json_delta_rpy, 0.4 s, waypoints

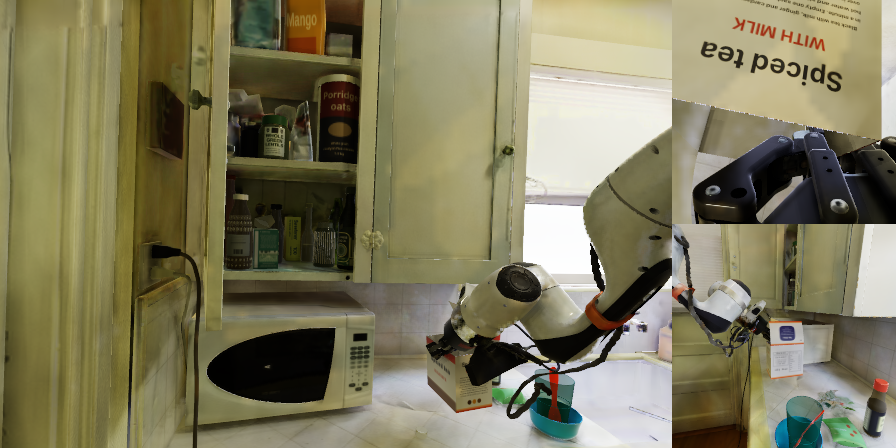R 601 -151 189, 69 -32 -65, 21 95 -24, 7. Camera 83 508 501, 84 -55 -1, -55 -84 5

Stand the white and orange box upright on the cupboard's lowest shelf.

{"arm": {"position": {"x": 1.4, "y": -1.9, "z": -1.0}, "rotation": {"roll": -0.3, "pitch": 0.1, "yaw": -0.3}}}
